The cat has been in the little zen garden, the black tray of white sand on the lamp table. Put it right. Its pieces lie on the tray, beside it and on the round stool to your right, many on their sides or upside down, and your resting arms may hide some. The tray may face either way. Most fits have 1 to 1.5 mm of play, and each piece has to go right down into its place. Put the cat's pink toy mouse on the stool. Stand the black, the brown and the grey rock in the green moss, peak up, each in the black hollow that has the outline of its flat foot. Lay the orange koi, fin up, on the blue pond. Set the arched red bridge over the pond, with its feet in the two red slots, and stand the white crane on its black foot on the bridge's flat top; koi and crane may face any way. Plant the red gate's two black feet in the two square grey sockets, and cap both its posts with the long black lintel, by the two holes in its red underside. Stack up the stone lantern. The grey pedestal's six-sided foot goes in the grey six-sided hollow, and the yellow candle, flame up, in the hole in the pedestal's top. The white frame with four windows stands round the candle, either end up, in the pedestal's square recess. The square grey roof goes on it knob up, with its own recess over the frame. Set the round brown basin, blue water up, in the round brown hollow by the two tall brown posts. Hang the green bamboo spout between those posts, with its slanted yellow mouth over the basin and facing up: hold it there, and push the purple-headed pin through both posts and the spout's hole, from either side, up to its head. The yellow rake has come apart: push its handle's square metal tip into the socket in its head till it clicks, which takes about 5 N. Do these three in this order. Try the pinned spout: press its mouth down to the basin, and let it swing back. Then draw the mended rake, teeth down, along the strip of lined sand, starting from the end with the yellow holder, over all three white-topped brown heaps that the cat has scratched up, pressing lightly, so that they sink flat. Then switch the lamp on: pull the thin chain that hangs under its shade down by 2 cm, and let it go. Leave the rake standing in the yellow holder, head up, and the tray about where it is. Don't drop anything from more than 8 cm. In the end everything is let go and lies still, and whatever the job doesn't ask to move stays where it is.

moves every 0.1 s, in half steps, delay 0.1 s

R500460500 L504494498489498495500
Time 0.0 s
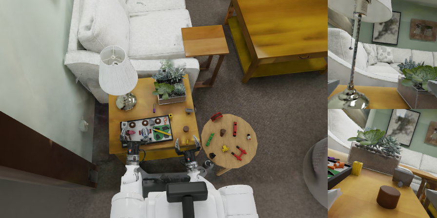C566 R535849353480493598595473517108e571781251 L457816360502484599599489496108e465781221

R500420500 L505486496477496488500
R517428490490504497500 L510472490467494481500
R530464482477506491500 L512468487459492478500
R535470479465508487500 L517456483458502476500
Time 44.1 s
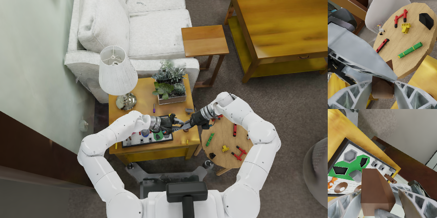C566 R526808358427564477462433435044e603715313 L529808359588547508465576445024e428724300

R519492504
R535478510
R551466515
R557490500504504495500 L488514503492492501490
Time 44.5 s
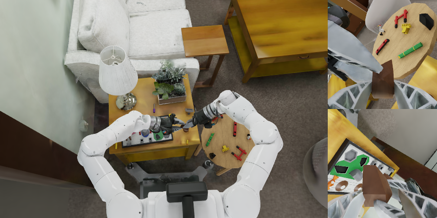C566 R530804358427564476463433436044e605714311 L529808359588547508465576445023e428725300

R555526479509506492500 L477528508482482501490
R569554446513508485500 L463548513470472503490
R583566434520512480500 L455560514462466504490
R592566426524514478500 L448570517461464506490
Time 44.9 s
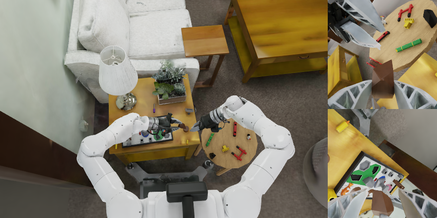C566 R542811353432571485455443432044e615710303 L525814361586549514475565429023e427726299

R592564426527516477500 L445574517461464506490
R589564426529518477500 L443576517461462506490
R587566425528518476500 L445578517462464504490e504538491
R587566422527518477500 L452574515460464503490e509540492
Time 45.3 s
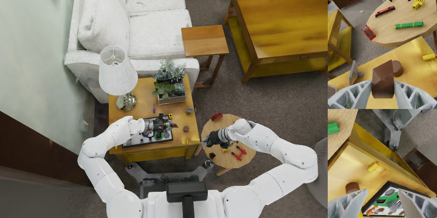C566 R559825339446584507440467427044e630709284 L513828366579557522495541409023e427730298

R584568423527516477500 L455568517460462503490
R577564425524516478500 L463556513460464503490
R565558431520516480500 L469548512460464503490
R549544444513512485500 L478536509469470502490
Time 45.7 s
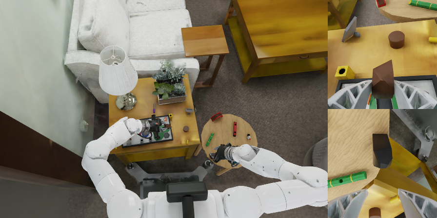C566 R575838327462587530429493430044e637712266 L503841369571566525521513403023e429736297

R535534452507506490500 L485528507476478502490
R519518474504502495500 L493524502487490501490
R508510486 L502522501
R504502498 L504522498
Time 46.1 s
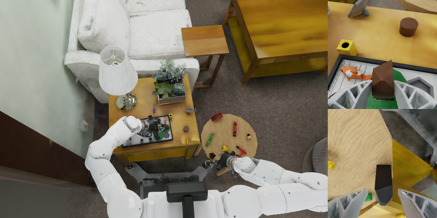C566 R581843320468588537426501433044e638712262 L500846370567571524534501406023e431739298

L507520498
L506514499
L506512499
L506506499
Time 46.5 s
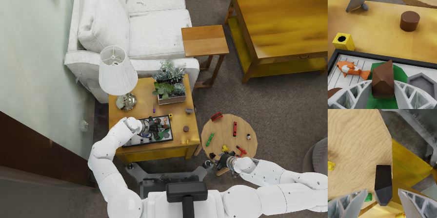C566 R581843320468588537426501433044e638712262 L500850370567571524534500406023e434741298

L506502499
L506498499
L506498499
L506498499
L504498501
L504498501
L504500501
L504500501
L504500498
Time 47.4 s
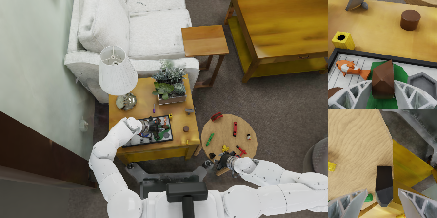C566 R581843320469588537426502433044e638712262 L500851370567571524534500406024e434742298

L504498498
hold
hold
hold
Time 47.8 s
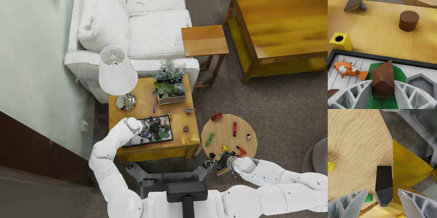C566 R581843320469588537426502433044e638712262 L501851370567570524533500406024e434742298

hold
L500502503
L500504503
L503504500
L507504498
L507504498
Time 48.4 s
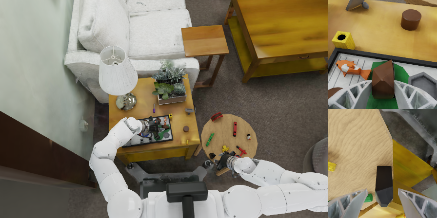C566 R581843320469588537426502433044e638712262 L500851370567571524534500406024e435742298

L505504496
L504506498
L504506498
L504506498
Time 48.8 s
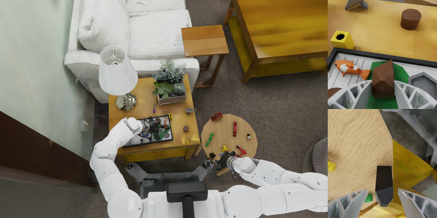C566 R581843320469588537426502433044e638712262 L500852370567570524534500406024e435743298

L501506498
L501506498
hold
hold
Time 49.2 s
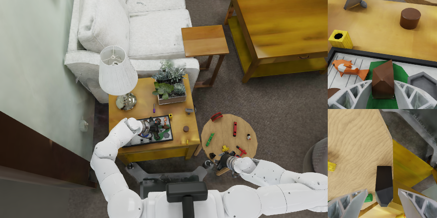C566 R581843320469588537426502433044e637712263 L501852370567570524533500406024e436743298

hold
R495510504500500503500 L502504501
R490522507 L502504501
R485528507502498504500 L500502500499500502514
R482528504 L500500500499500502507
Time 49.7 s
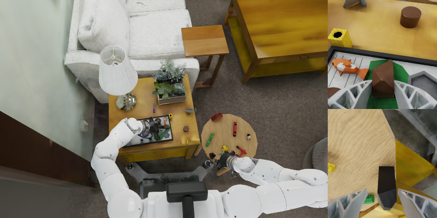C566 R581845322468587538425501433044e637713266 L501853370567570524533500406024e436744298

R485534504 L497492498
R481534509 L489484495
R482526507 L473474493
R486518502 L464468491
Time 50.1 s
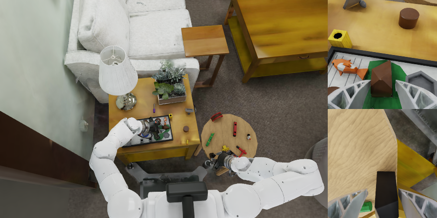C566 R578851324467586538426501433044e634716276 L500851369567571523533500406030e434742298

R492508501 L476478495
R493502502 L491492498
R495498504500500503469
R495498504502500501469
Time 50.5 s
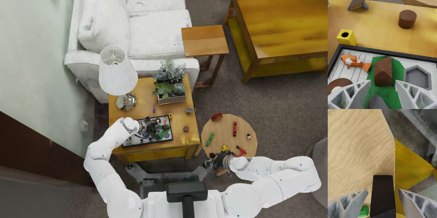C566 R577853324466586537426501432038e633717278 L496848368567571524534500406030e430739297

R498498503502500501482
R496498502500500500490
R496500502500500500490
R496498502502500501490
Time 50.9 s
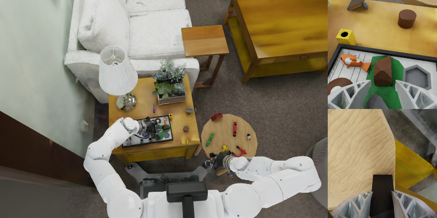C566 R577853324466586538426501432024e633717278 L496848368566571523533500406030e430739297

R496486502
R496474502
R498466503
R499464504
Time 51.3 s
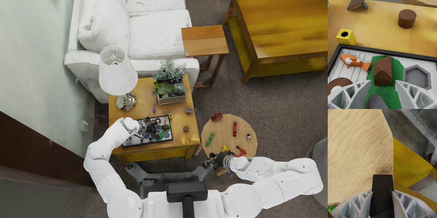C566 R577850323466586537427501432024e634716276 L496848368566571523533500406030e430739297

R501468506
R500478507
R498482506
R496484502
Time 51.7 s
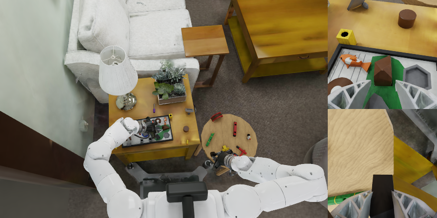C566 R577846324466586538426501432024e636714270 L496848368566571523533500406030e430739297

R496484502
R498484503
R498486503
R498486503
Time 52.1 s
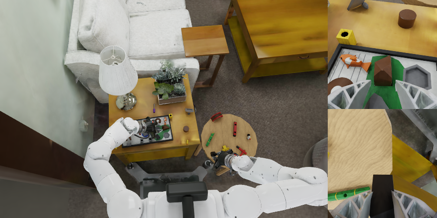C566 R577843323466586538427501432024e637713267 L496848368566571523533500406030e430739297

R498484503
R496488505
R497492508
R496496505
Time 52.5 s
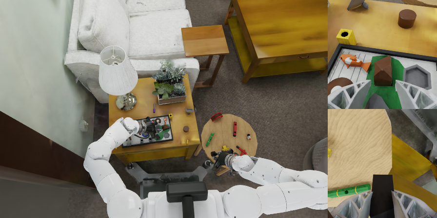C566 R577841323466586538426501432024e637712264 L496848368566571523533500406030e430739297

R496496505
R498496503
R498496503
R496498502
R495498504
R495498504
R495496504
R496496502
R496498502
R498498503
R498498503
R472498512 L484478495
R447498521500502500490 L465456490
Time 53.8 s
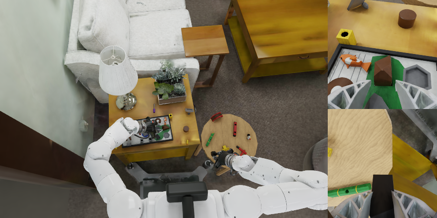C566 R577841324467586538426501433024e637713266 L496847368566571523533500406030e428738296

R409498530 L441428486
R388502532499500502490 L431410479
R370502531498500503490 L424400479
R365504528498502503490 L422396478
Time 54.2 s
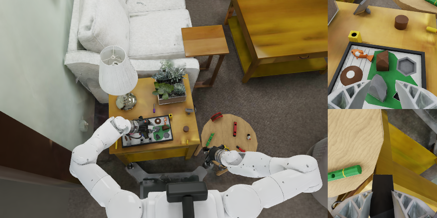C566 R563841332469586540423502436024e631715281 L484833364566571523533499406030e417728289

R364504529499504502490 L421396479
R365504528498504503490e428554581 L423396480e450462426
R365504528498506503490e423558568 L432408485e461474434
R371508524497508500490 L443418490
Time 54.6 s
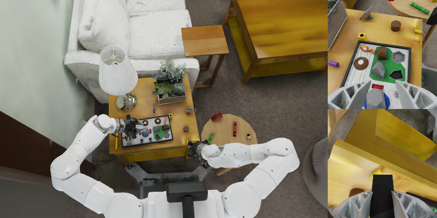C566 R539841340471586542419501441024e618723299 L468814358566572522533499406030e407718277

R367510522496506502490 L459442492
R364506527498506503490 L469456495
R369504530499506502490 L485476497
R367502526499504502490 L496490502
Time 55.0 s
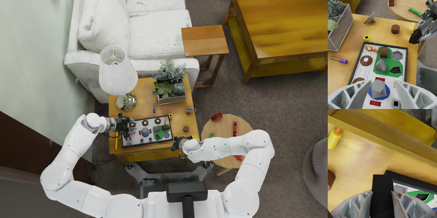C566 R516842348474587543415501448024e601733309 L460804356566571523534500406030e403715269

R378502525499504502490
R390500521e413538513
R415500515499500502490e434530506
R434504509
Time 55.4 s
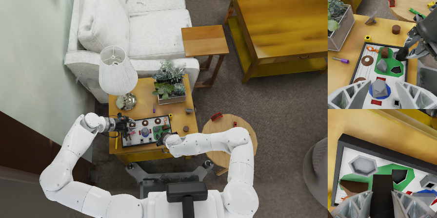C566 R496842355476587543413501450024e584739314 L460803356566571524534500406030e403715268

R463512500
R480516497
R492520494
R495518496
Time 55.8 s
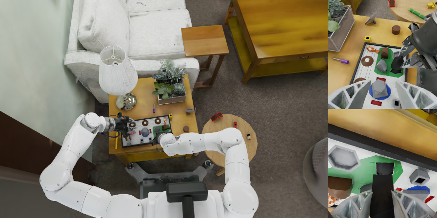C566 R490845356475587543413500450024e577742314 L460803356566571524534500406030e403715268

R494514495
R495512496
R495508496
R495502496
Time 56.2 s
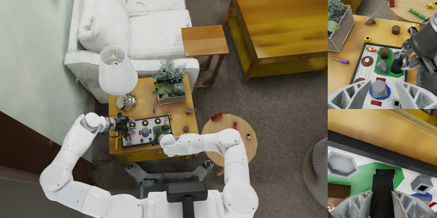C566 R490847355476587543413500450024e577743314 L460803356566571524533500406030e403715269

R494500498
R495500496
R495498496
R495498496
R495500496
R497500498
R496500499
R496498499
R495498496
R495498496
R495500496
R497500498
R496500499
R494504498502502501490
R494508498
R494508495
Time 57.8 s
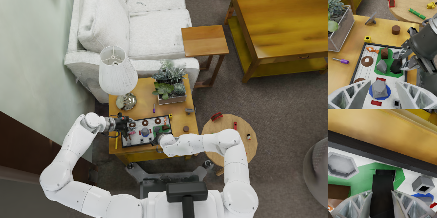C566 R490848356476587544413500451024e576743314 L460803356566571524533500406030e403715269

R495504496
R494502498
R495502496
R495502496
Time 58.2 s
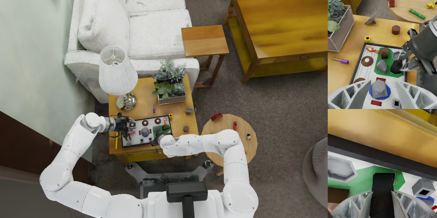C566 R490849356476587544413500451024e576744313 L460803356566571524533500406030e403715269

R495504496
R495506496
R495506496
R497506498
R497502498
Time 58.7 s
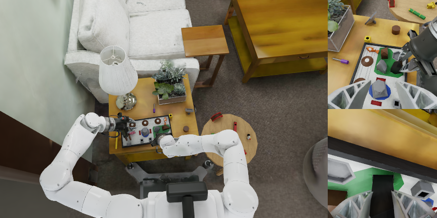C566 R489850355476587544413500451024e575745313 L460803356566571524533500406030e403715269

hold
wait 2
R498502499 L497516500498504513500
L495532504496508529500
R498502499500500500514 L498546509495512544500
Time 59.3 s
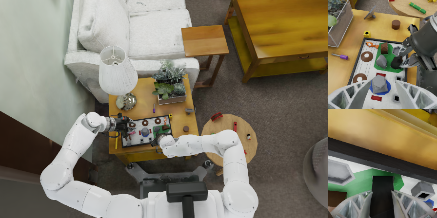C566 R489850355476587544413500451024e575745313 L459806356561576521532501405030e404714271

R498500499500500500507 L497556510494514552500
R499492494 L499568512491514556504
R503482490 L498576513491514556500
R506468485 L493580512491516556505
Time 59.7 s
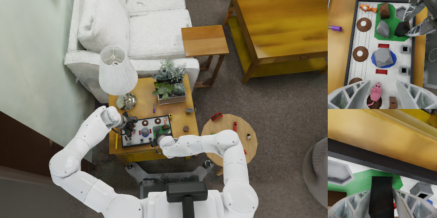C566 R489850354476587544413501451031e575745313 L457819358530595513523506403032e410713283

R512460484 L492582511491516556500e579526588
R509472492 L494576508490514557505e593534586
R504488501 L499572504489514556500
R502496504 L499560504490514557500
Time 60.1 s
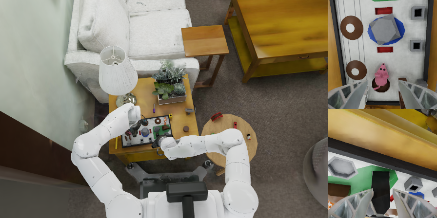C566 R491844351476587544413500450031e579742314 L454834361490599505511506401038e427717300

L495550504490514557500
L498538503492514548500
L496528505493510540500
L493516502496504522500
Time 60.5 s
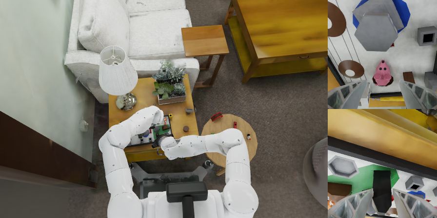C566 R491844352476587544413500451031e579742314 L453842361459591502502502400039e450724311

L498506503500502507500
L493500502
L497500500
L497500500
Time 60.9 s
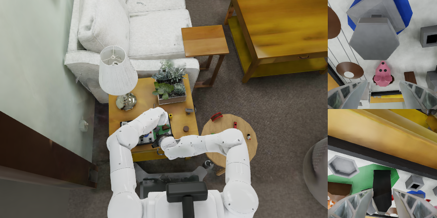C566 R491844352476587544413500451031e579742314 L453845362450587501499501400039e459728312

L496500502
L497500500
hold
hold
L496498502
L496498502
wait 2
L486520502501504513500
L474542501499506524500
L480548490495504516500
L483542493
L481524499
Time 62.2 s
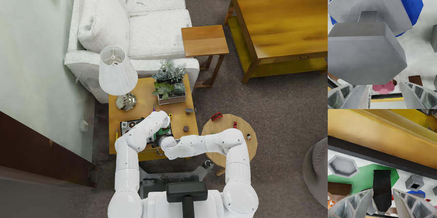C566 R491844352476587544413500451031e579742314 L449851362442581502497500400039e465736311

L491516498
L498508499
hold
L502502501500502500475
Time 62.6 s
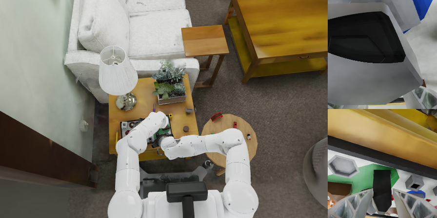C566 R491844352476587544413500451031e579742314 L447853362441581501497500400039e466738310

L502502501500502500475
L501502498500500500486
L501502498500500500490
L503502500500500500490
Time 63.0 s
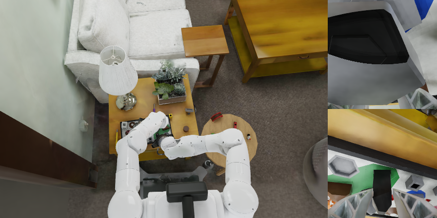C566 R491844352476587544413500451031e579742314 L447853362441581502497500400026e466738310

L503502500500500500490
L503488500
L501476498
L499460502
L499452502
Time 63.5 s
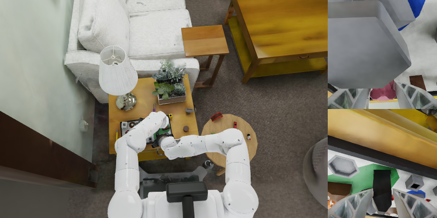C566 R491844352476587544413500451030e579742314 L447851361441581502496499400026e464735311

L500448503
L498446503
L498466503
L500486503
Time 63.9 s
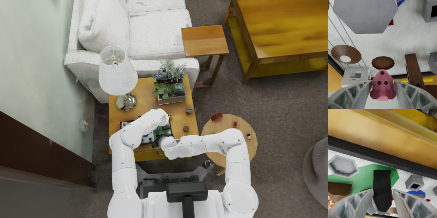C566 R491844352476587544413500451030e579742314 L447841362441581502497500400026e460727313

L501500498
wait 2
R523492499
R547482500
R581470505
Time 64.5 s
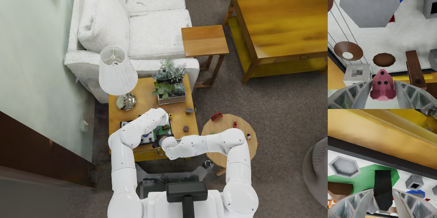C566 R492843351475587543413500451030e580742314 L447841362441581502497500400026e460726313

R604462507
R620458509 L514492498500514500490
R625456509 L526484495500528500490
R625454509 L552482491498544499490
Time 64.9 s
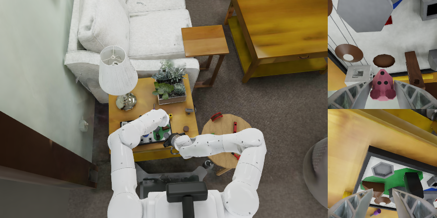C566 R509836351474587543413499450030e597734311 L448840362441581504493500400026e459725313

R625452509 L565482488497552500490
R627452509e601452423 L585486483496556499490
R627454509e595456411 L593488481497558500490
R627454509 L599490481497558500490
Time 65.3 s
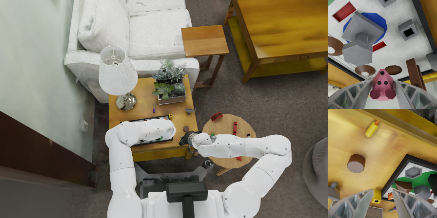C566 R534826351474587543414500449030e618722298 L463837359447581524456498410026e459717314

R626454508 L597492479497558500490
R628452507 L596494481497558500490
R627452506 L597496479497558500490
R626452508 L597498479497558500490
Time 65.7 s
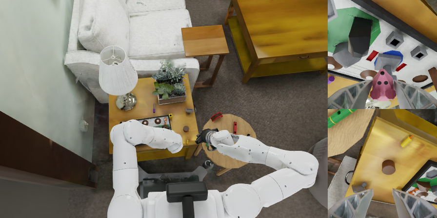C566 R553818351474587542414499449030e631715282 L480836356459582540427497431026e465712315

R621454507 L595498478497556500490
R608460508 L595498478496556502490
R596464508 L597500477497558500490
R571474505 L595500478497558500490
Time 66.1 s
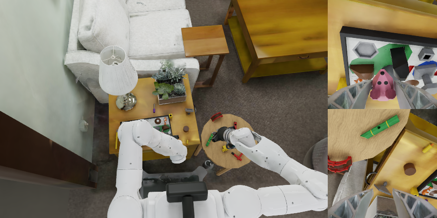C566 R575810352474587543414500449030e638710262 L499836352477583551406496465026e473709315

R554482505 L592502476496556502490
R529492501 L594502480497556500490
R514498501 L594502480497556500490
L591504480499556502490
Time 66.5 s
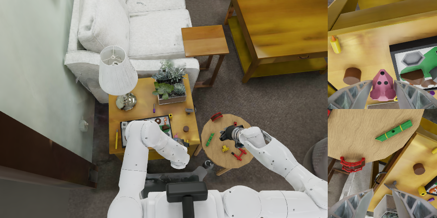C566 R585806353475586544413500451030e638710255 L522837347502584554401496511026e482706314

L594504480499556502490e515504496
L591506480499556502490e506510499
L591510477497552498490
L593512479496554499490
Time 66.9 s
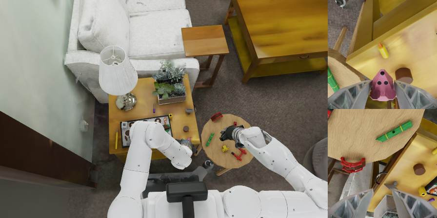C566 R585806352475587544413500451030e638710255 L541838342523585548413496549026e486706313

L593512479497556500490
L592514483500556500490e507528500
L589516483499554502490e500540503
L584522480496550499490
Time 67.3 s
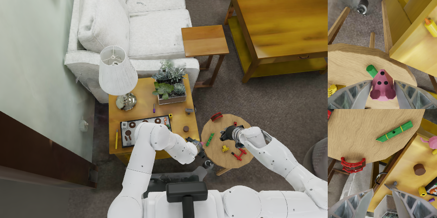C566 R585806352476587544413500451030e638710255 L560841338539586533441496581026e490709312

L585524483498552499490
L566530484497554500490e518550493
L553530489497554500490e506560495
L532530496497540500490
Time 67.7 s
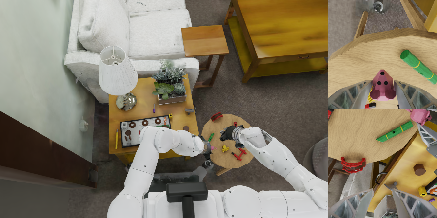C566 R585806352476587544413500451030e638710255 L576845333549586513477499597026e494717311

L520532500500532500490
L510530497500520500490e498548493
L500528500e484544498
L501522496
